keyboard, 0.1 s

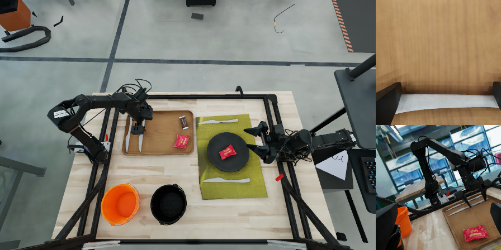R 227 683 271, -98 -14 16, 9 37 93, 80. L -258 903 450, 18 98 1, -1 1 -100, 79. Camera 919, -2 90 44, 100 2 0

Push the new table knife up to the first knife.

L> a5
